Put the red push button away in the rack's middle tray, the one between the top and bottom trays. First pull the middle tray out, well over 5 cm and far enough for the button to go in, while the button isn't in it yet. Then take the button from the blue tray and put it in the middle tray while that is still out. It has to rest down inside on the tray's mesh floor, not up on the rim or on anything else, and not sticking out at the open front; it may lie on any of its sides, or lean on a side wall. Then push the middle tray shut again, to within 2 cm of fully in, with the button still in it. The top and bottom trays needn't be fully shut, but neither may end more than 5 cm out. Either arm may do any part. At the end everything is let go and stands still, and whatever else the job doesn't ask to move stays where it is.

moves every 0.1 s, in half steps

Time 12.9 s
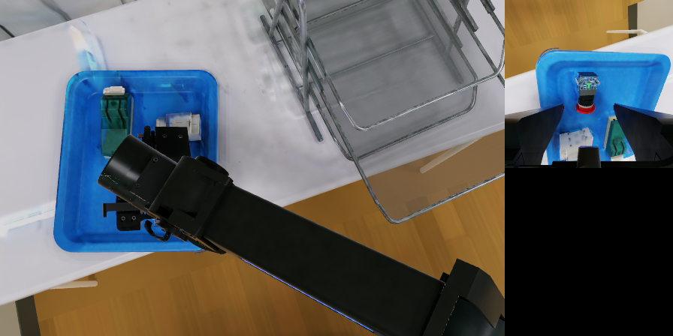C576 R468668274472595512404473493066 L450625228469515594405505468086

R506512496
R508512497
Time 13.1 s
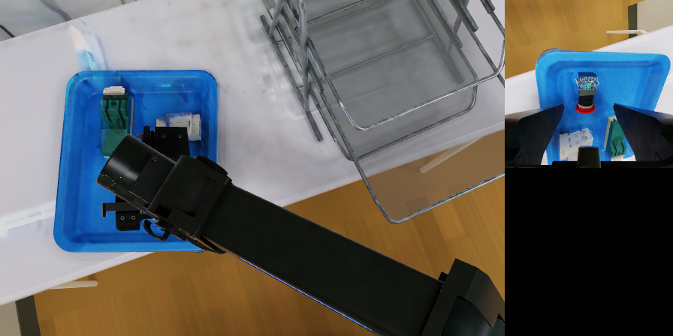C576 R468668274472595512404473493066 L450625228469515594405505468086

R508510497
R508512497
R508510497
R508510497
R508510497
R508510497
R508512497
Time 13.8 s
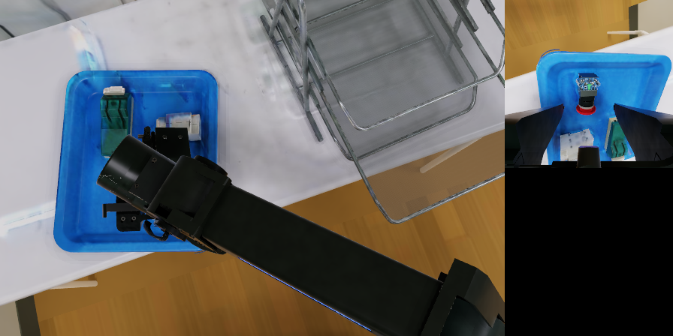C576 R468669273473596512404474493066 L450625228469515594405505468086

R504510500
R504508500
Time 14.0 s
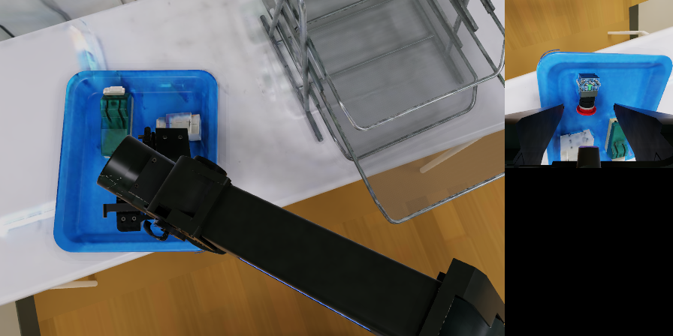C576 R468669273473596511404474493066 L450625228469515594405505468086

R504506500
R504506500
R504506500
R504506500
R504506500
R504506500
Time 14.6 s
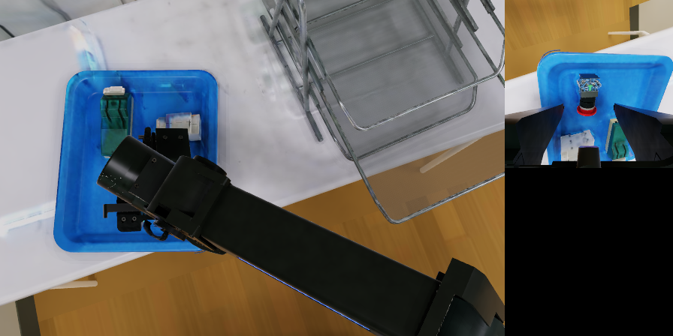C576 R468669273474596511404474493066 L450625228469515594405505468086

R504504500
hold
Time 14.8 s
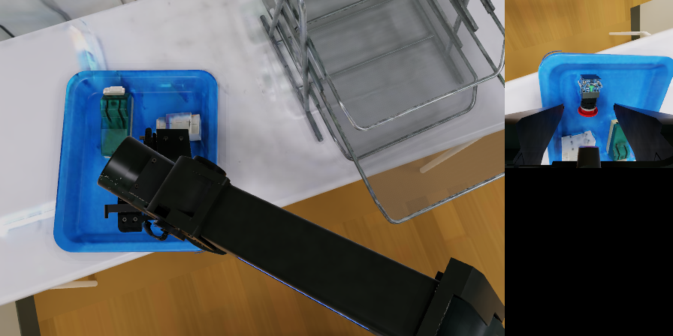C576 R469670273474596511403475494066 L450625228469515594405505468086

hold
hold
R492524503
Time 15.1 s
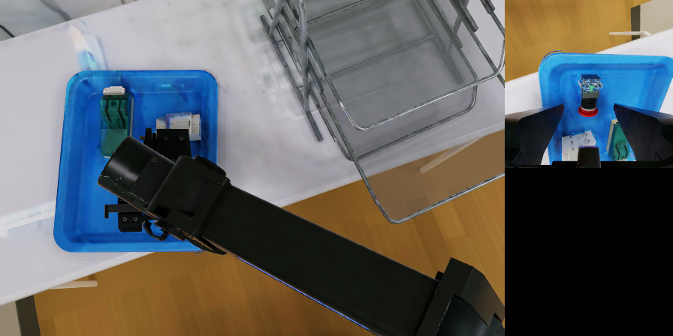C576 R469670273474596511403475494066 L450625228469515594405505468086

R485544505
R488540504
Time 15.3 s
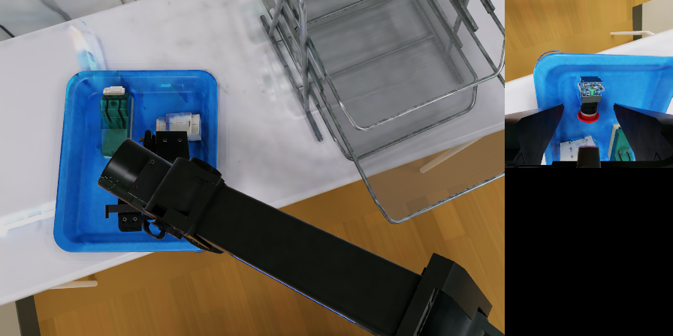C576 R468675274476596511403476494066 L450625228469515594405505468086

R488532504
R485522507
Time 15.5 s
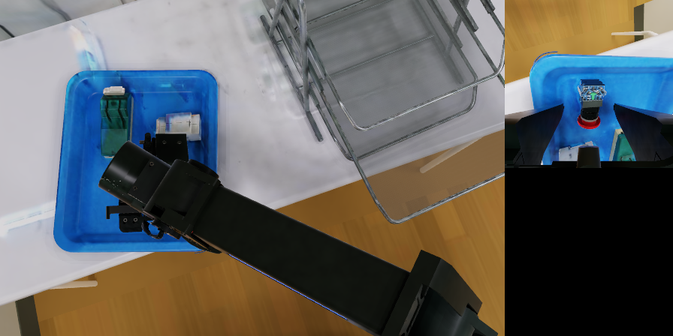C576 R467677274475596511403476494066 L450625228469515594405505468086

R485524505
R491518501
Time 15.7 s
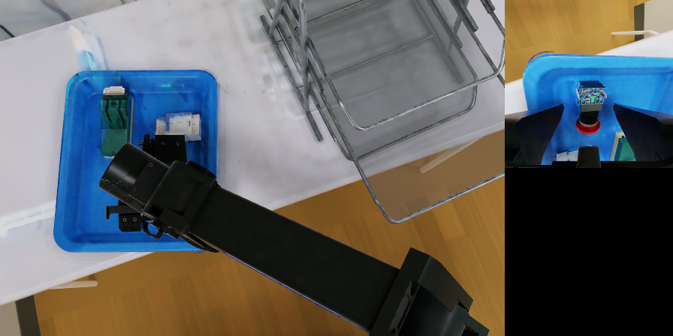C576 R466680274475596511403476494066 L450625228469515594405505468086

R493512502
R490512503
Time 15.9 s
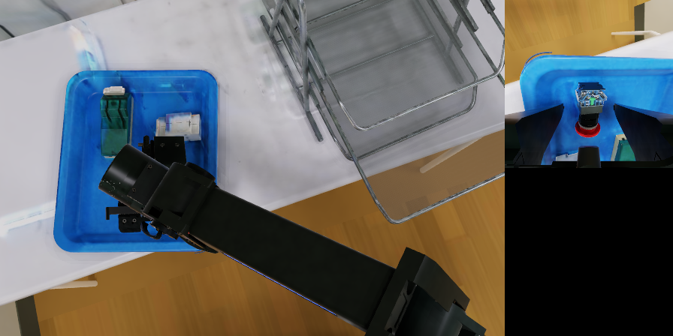C576 R466681274475596511403476493066 L450625228469515594405505468086

R492514505
R492516503
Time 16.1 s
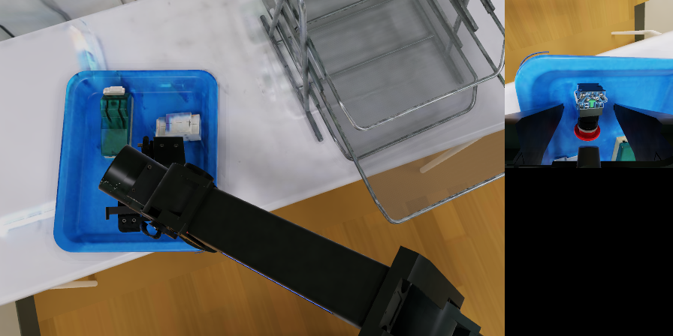C576 R465683274475596511403476493066 L450625228469515594405505468086

R492514503
R492514503
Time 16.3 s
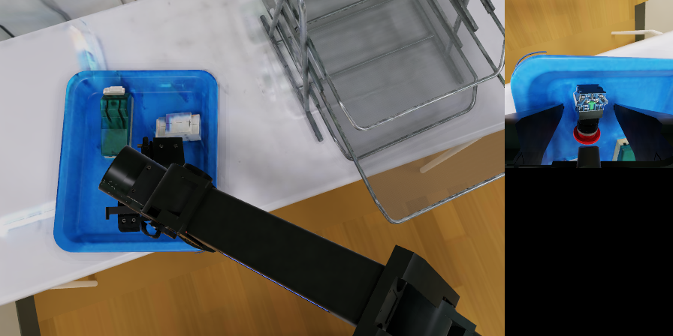C576 R465684275475596511403476493066 L450625228469515594405505468086

R495508502501500503460
R497502503501500503460
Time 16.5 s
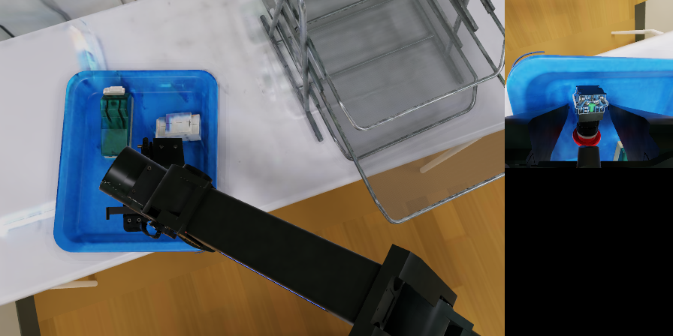C576 R465685275475596511403476493046 L450625228469515594405505468086

R497500501499500502460
R497498501499500502461
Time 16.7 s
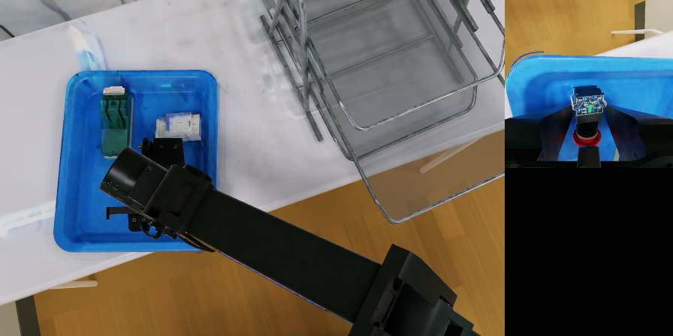C576 R464685275475596511403475493039 L450625228469515594405505468086

R497498501499500502461
R497498501499500502461
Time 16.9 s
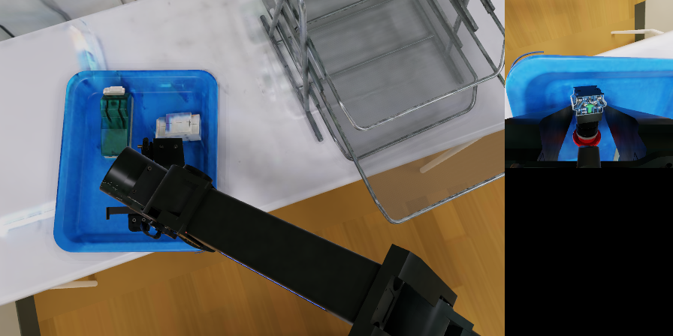C576 R464685275475596511403475493039 L450625228469515594405505468086

hold
hold
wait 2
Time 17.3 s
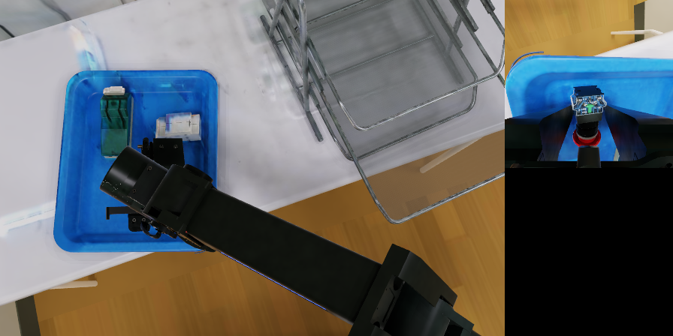C576 R464685275475596511403475493039 L450625228469515594405505468086

R506472502500498500490
R512448502500494500490
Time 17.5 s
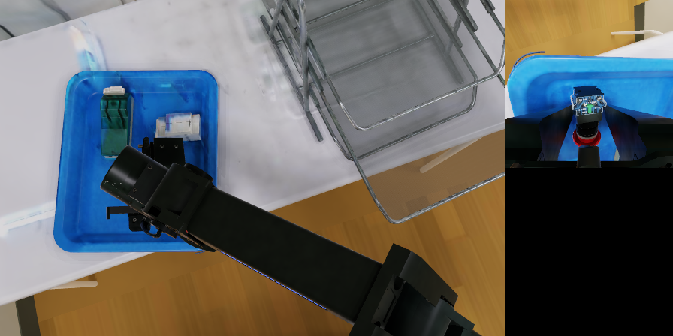C576 R465684275475596510403476493039 L450625228469515594405505468086

R533414502502488501490
R551392502502484501490
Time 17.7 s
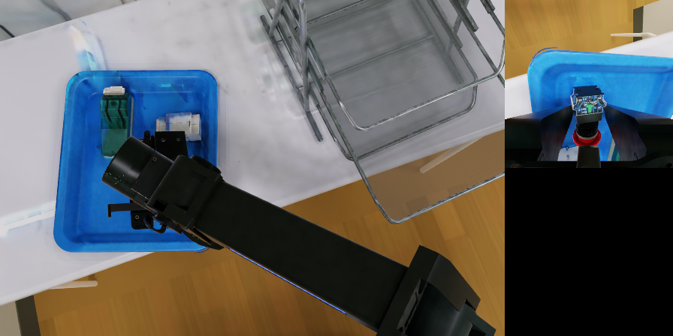C576 R468675275474596510404475490039 L450625228469515594405505468086

R565414503502484501490
R570446503500484500490
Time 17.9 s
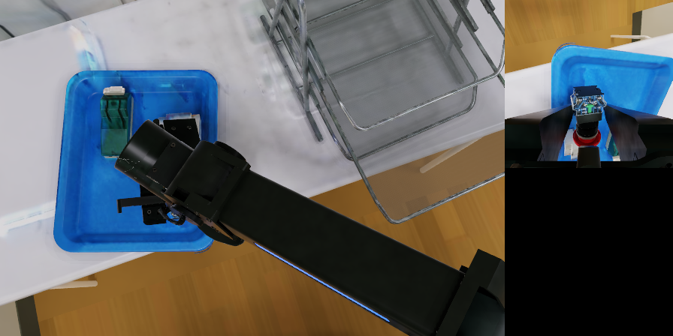C576 R475667276473596509404475486039 L450625228469515594405505468086

R570466501500484500490
R545474500500488500490
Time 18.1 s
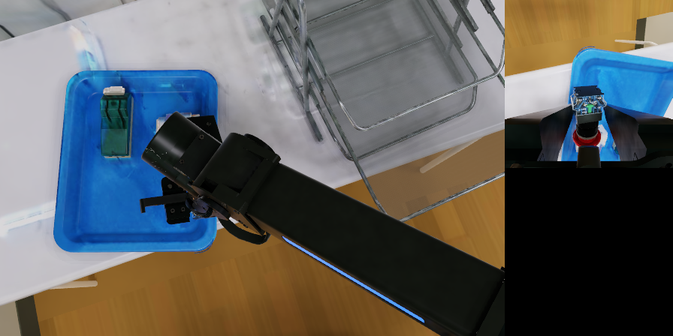C576 R481665276474596507405476482039 L450625228469515594405505468086

R544470502501488503490
R558474499501486503490
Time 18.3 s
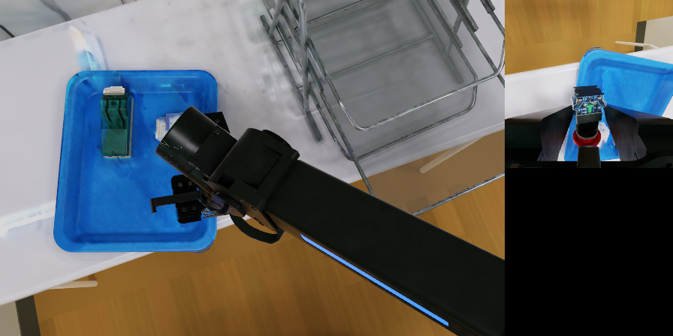C576 R486663276474596506405475479039 L450625228469515594405505468086

R573472504502486501490
R547474507503490503490
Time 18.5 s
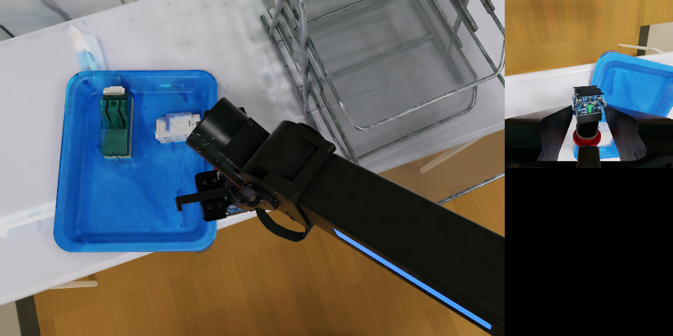C576 R493661277474596505406476477039 L450625228469515594405505468086

R546476503501490503490
R556474498501486503490
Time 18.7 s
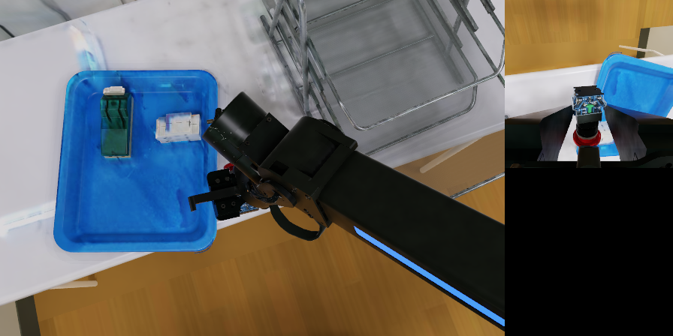C576 R497659277473596504407475474039 L450625228469515594405505468086

R572470502501486503490
R551476502501490503490
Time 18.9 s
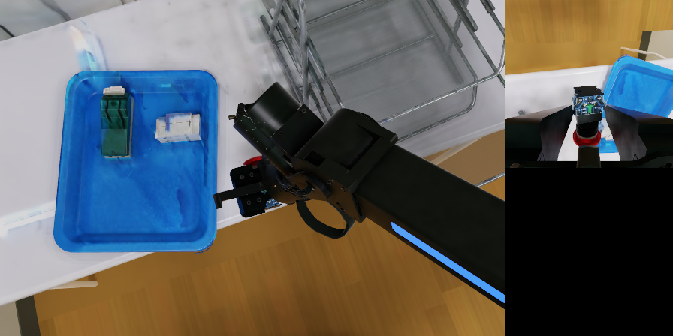C576 R504657278473596504408475471039 L450625228469515594405505468086

R548478497499488502490
R558478494499484502490
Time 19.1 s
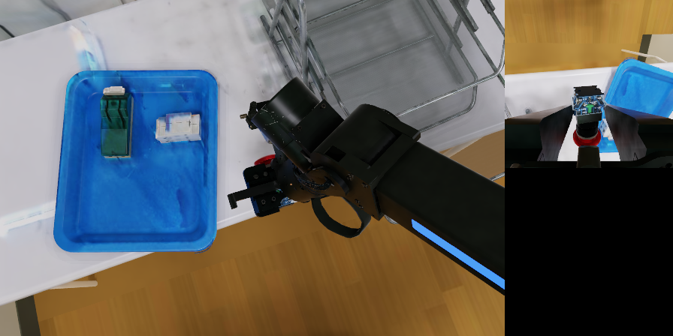C576 R509656277472596503409474469039 L450625228469515594405505468086

R574474498500484500490
R552480498502488501490
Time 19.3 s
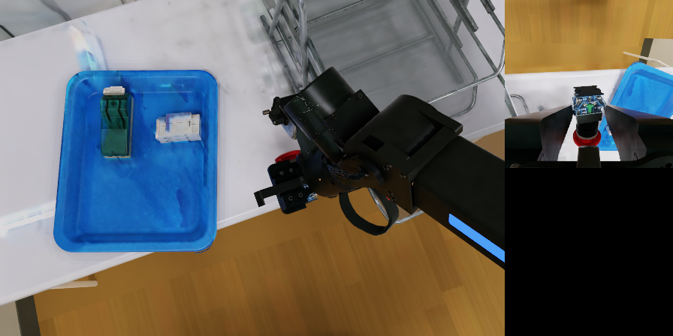C576 R515654278472596502410475466039 L450625228469515594405505468086

R552482494499488502490
R560482493499490502490
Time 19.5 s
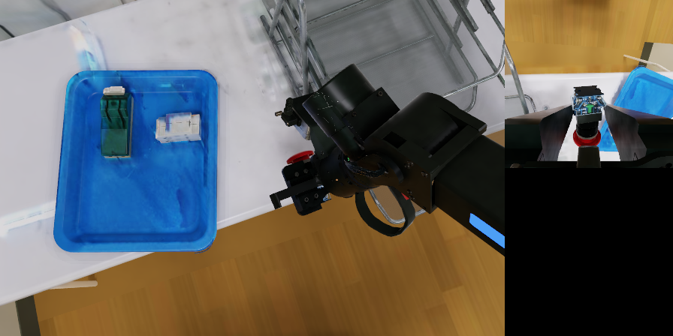C576 R520653278472596501411474463039 L450625228469515594405505468086

R574478498499492502490
R551484496501492503490
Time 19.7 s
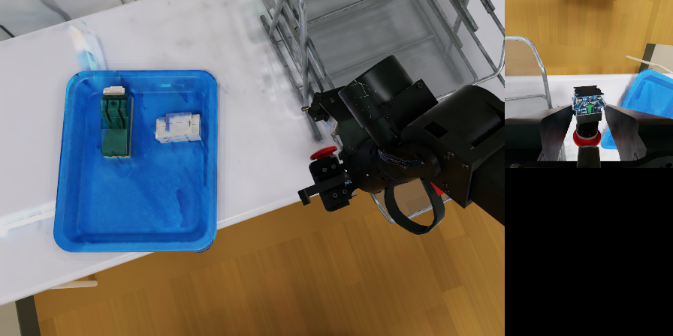C576 R527651279472596501411475462039 L450625228469515594405505468086

R551488496499490502490
R560490499499490502490
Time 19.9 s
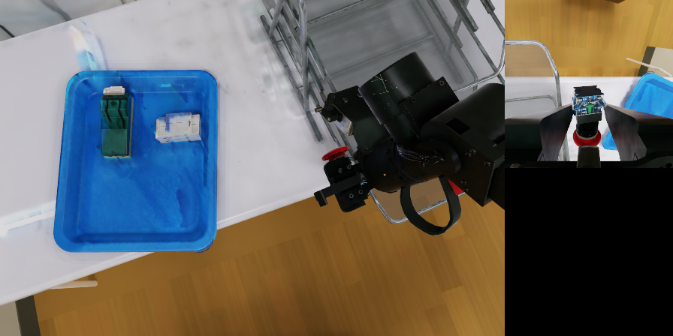C576 R532651279472596500412474460039 L450625228469515594405505468086

R575488505499492502490
R548490499499492502490
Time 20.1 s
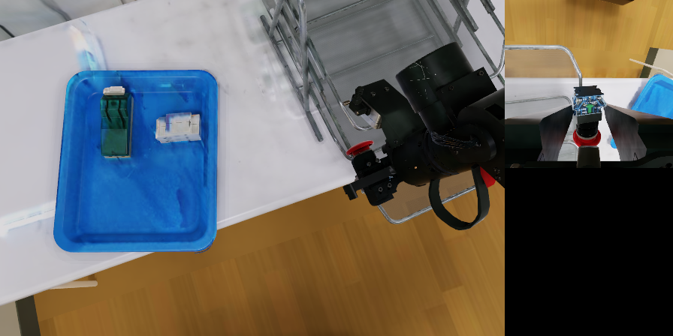C576 R539650280472596500412475460039 L450625228469515594405505468086

R542492503499492502490
R551494511499494504490
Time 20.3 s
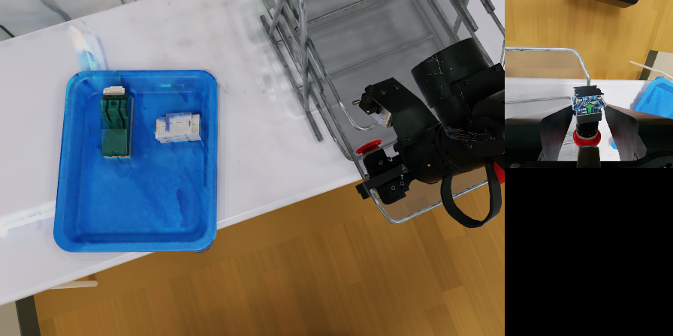C576 R543650281472596500413474458039 L450625228469515594405505468086

R566496517
R556512515
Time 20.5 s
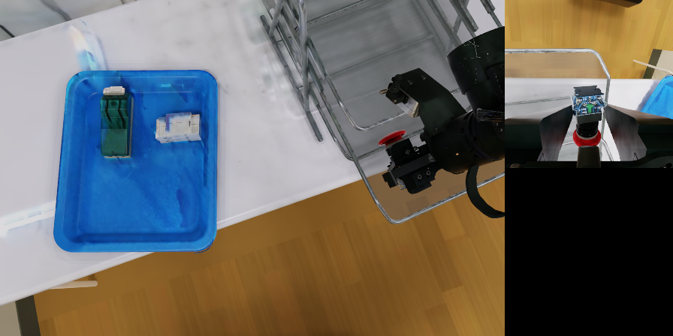C576 R550650284472596500412475459039 L450625228469515594405505468086

R538526508500494504490
R526530506500496504490
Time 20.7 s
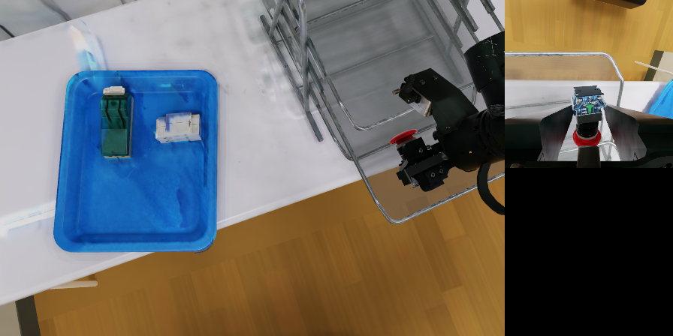C576 R554653285472596500413474459039 L450625228469515594405505468086

R511526504
R499524502
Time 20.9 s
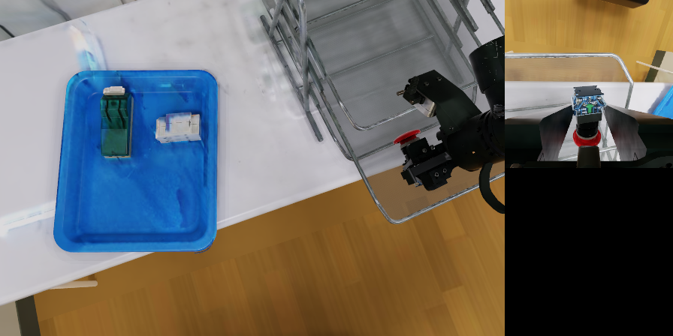C576 R556656285472596500413475458039 L450625228469515594405505468086

R494524498
R497518497
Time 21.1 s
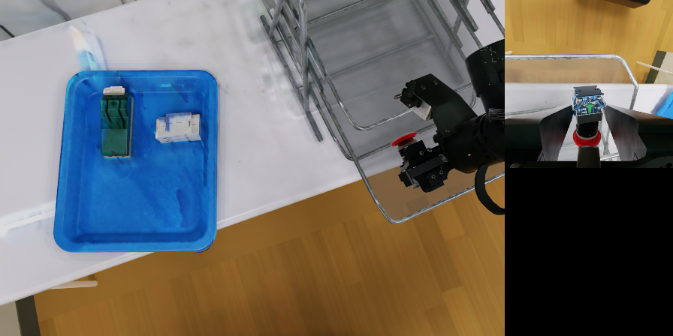C576 R556658285472596500413474458039 L450625228469515594405505468086

R496514499
R494512498
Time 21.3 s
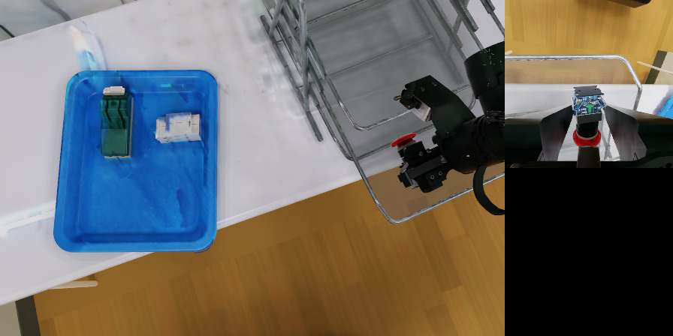C576 R556660286472596500413474458039 L450625228469515594405505468086

R495514496
R493514495
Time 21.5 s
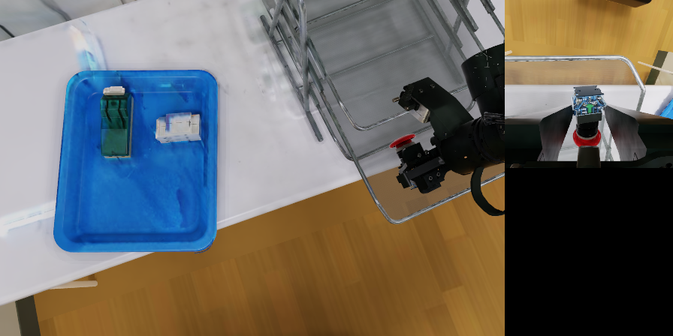C576 R556661286472596500413474458039 L450625228469515594405505468086

R493512495
R493504495
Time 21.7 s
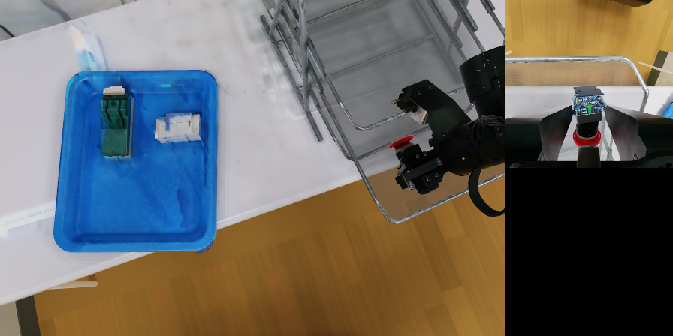C576 R556662286472596500413474458039 L450625228469515594405505468086

R493500495
R493498495
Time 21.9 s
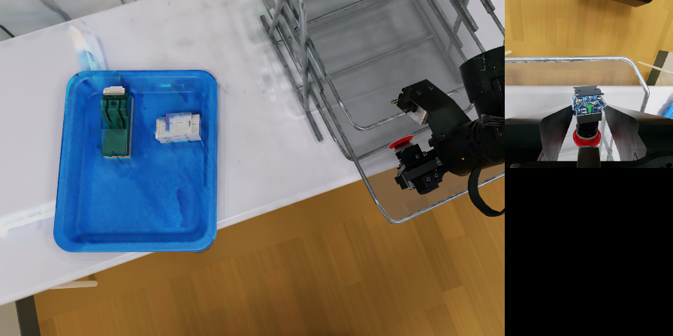C576 R556663286472596500413474458039 L450625228469515594405505468086

R493498495
R493498495
R494498493
R493498495
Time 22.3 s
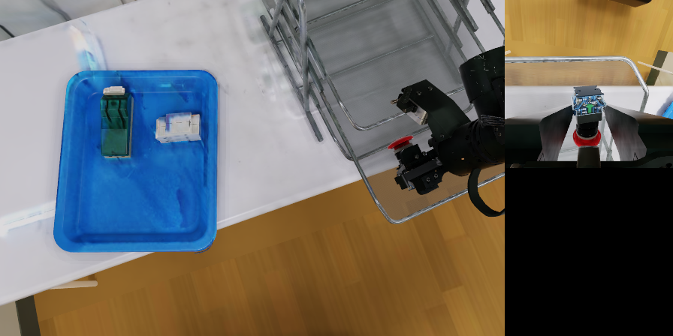C576 R556663286471596500413474458039 L450625228469515594405505468086

R495498496
R495498496
R495496496
R495496496
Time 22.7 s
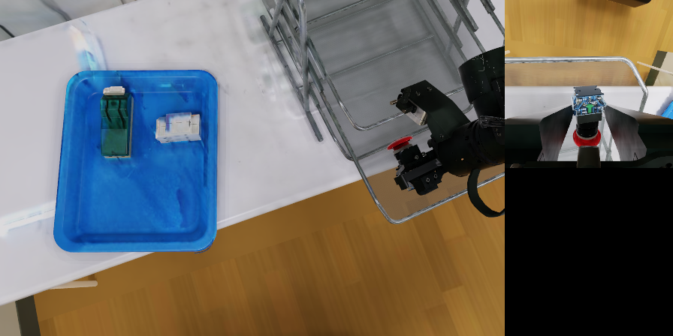C576 R556663285471596500413474458039 L450625228469515594405505468086

R497498497
hold
R499498497
R499498497
R499498497
R499496497
R498496499
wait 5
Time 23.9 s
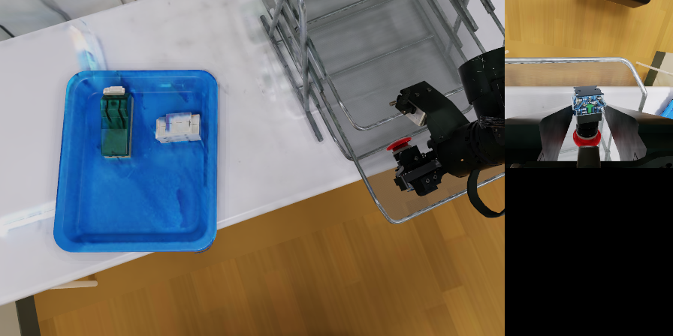C576 R555663285470596499414473458039 L450625228469515594405505468086

R500498500500500500519
R500498500500500500519
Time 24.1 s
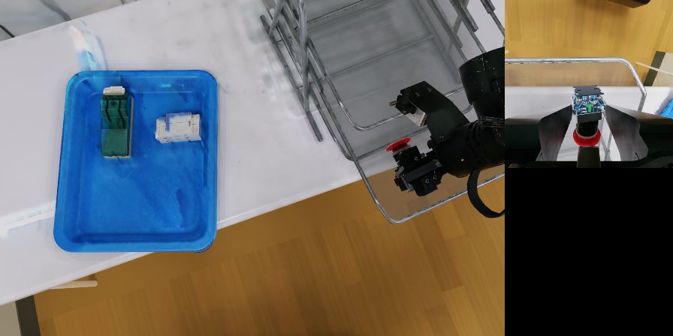C576 R555662285470595499414473458048 L450625228469515594405505468086

R500498500500500500516
hold
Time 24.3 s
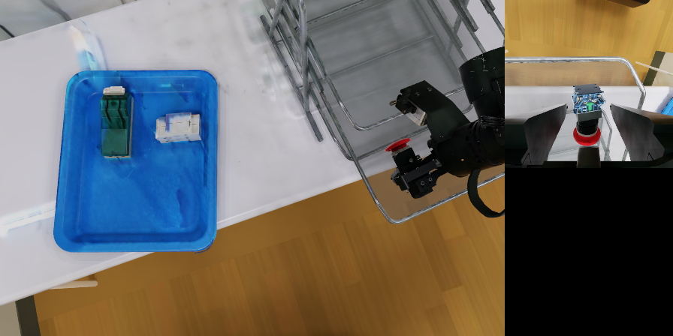C576 R555662285470595499414473458057 L450625228469515594405505468086

hold
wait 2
R509476499
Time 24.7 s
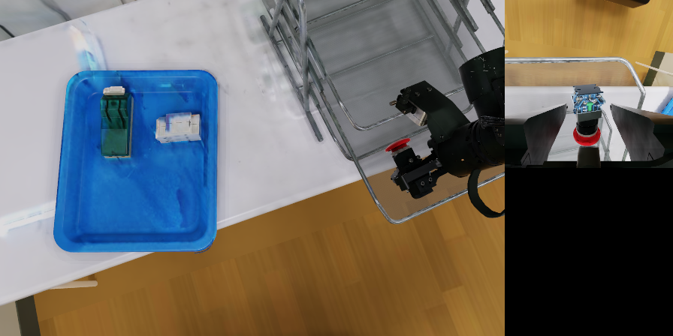C576 R556662285470595499414473458057 L450625228469515594405505468086

R516452498
R522452481511500500464
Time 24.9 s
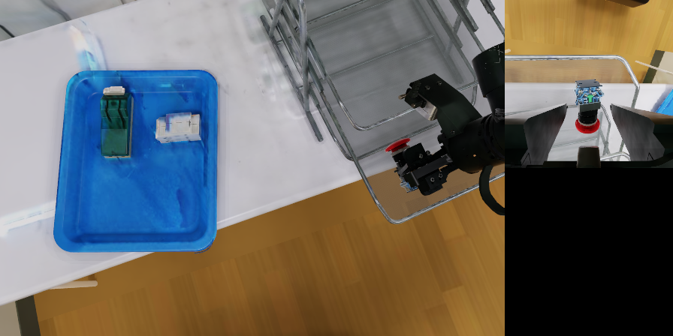C576 R557656285470595501414473457051 L450625228469515594405505468086

R524470460522502500464
R522498447534504500478
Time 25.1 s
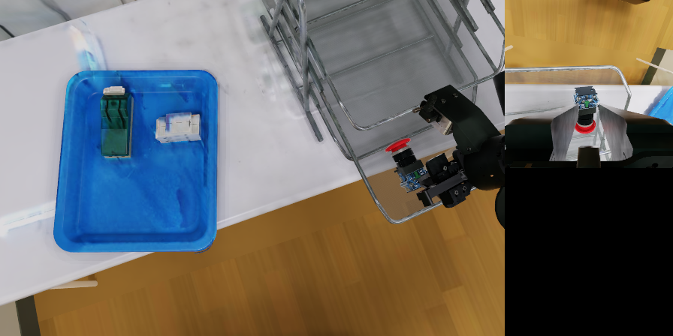C576 R559654279469595508414476456024 L450625228469515594405505468086

R521512450543506499495
R520518454547506501500
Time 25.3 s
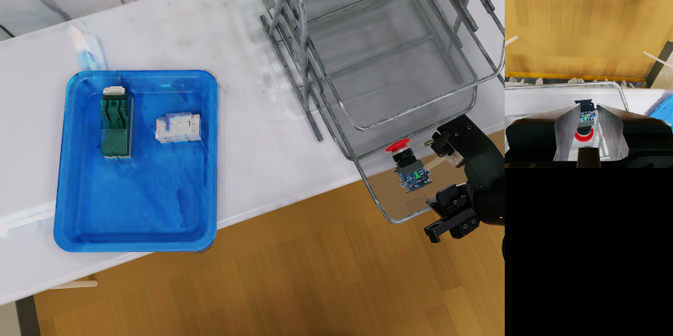C576 R562656273470593521413482454022 L450625228469515594405505468086

R518516458549508501500
R515526465546508503500
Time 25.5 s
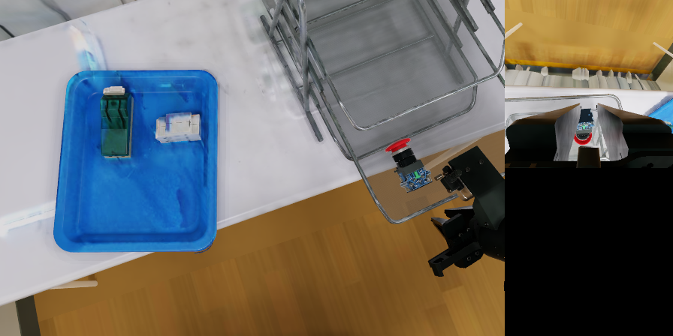C576 R563658267469589534413488453021 L450625228469515594405505468086

R512534475544508502500
R506550496538508502500
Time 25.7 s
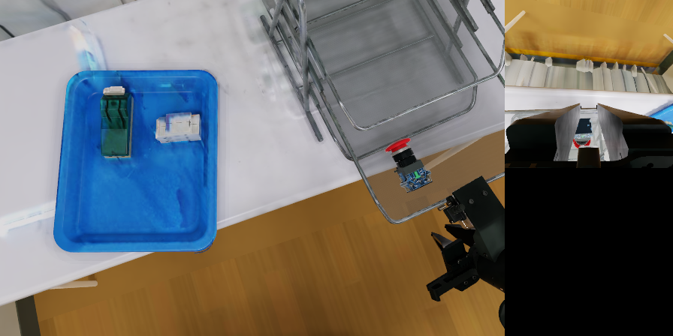C576 R564663264470584545412494453021 L450625228469515594405505468086

R500560517535508503500
R497536525526506504500
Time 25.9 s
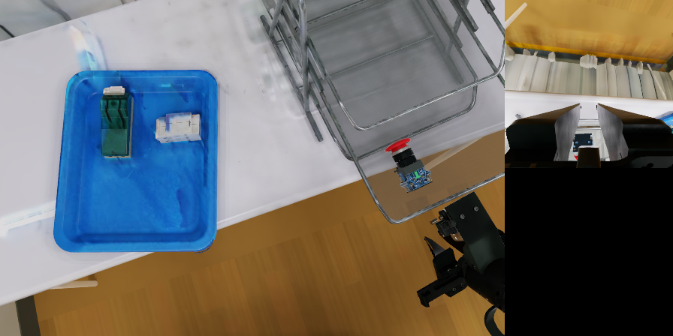C576 R565670264471581551412497453021 L450625228469515594405505468086

R486504548518504503500
R477494566510502502500
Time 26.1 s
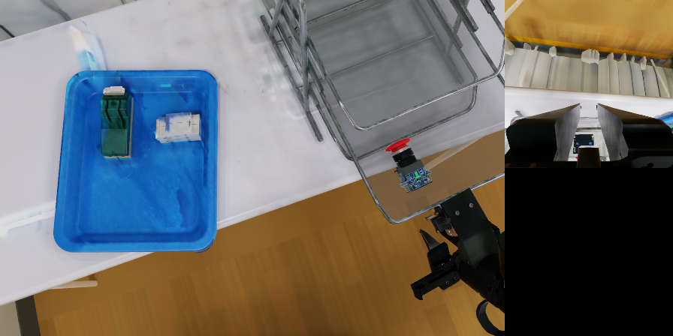C576 R563671268470579554412498453021 L450625228469515594405505468086

R472496575506502502500
R471494577506504502500
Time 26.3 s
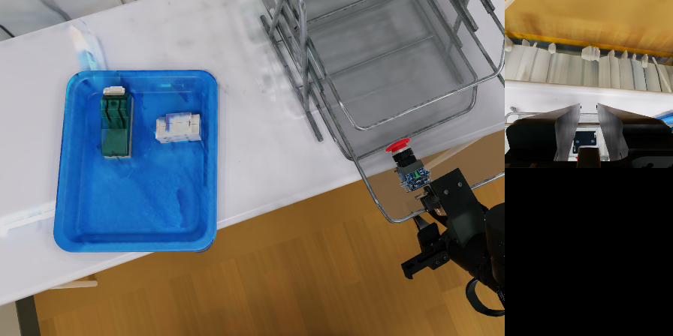C576 R561671274470579553411498453021 L450625228469515594405505468086

R479494554506504502500
R478490558507502503500
